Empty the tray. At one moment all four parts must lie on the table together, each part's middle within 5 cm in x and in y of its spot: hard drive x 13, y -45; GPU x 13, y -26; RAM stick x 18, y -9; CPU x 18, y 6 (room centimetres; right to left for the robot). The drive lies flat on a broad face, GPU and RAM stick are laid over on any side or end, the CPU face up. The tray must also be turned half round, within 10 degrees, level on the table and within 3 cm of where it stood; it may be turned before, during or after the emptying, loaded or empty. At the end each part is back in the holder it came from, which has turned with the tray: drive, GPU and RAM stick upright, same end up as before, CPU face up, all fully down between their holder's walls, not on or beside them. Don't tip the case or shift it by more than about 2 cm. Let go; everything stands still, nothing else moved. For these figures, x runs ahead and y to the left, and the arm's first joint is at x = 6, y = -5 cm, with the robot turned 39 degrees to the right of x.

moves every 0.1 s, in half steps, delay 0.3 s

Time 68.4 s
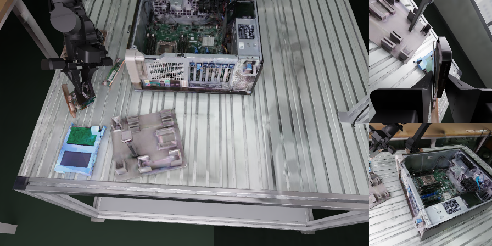C563 R423653350506567426443442442013

R523498474509436552490
R524498476508436550490
R524498474507434548490
R524500474506432546490
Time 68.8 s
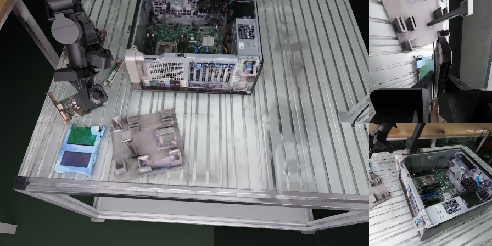C563 R428653345508576436497436423013

R524500474505432545490
R524500474505430543490
R524500474505428540490
R524502474504428538490
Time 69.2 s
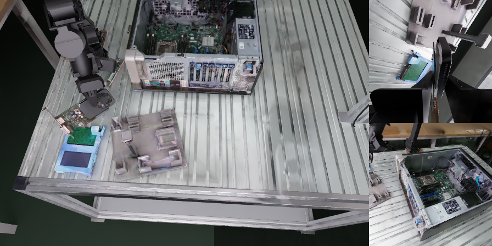C563 R433654339510583445552448432013

R524502474504428537490
R524504474503426535490
R524504474500424534490
R521518475499436528490
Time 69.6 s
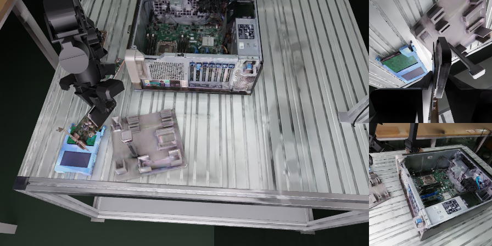C563 R438655334512588454590471467013

R518532479500448521490
R511542490501474511490
R502542495500492504490
R501524497
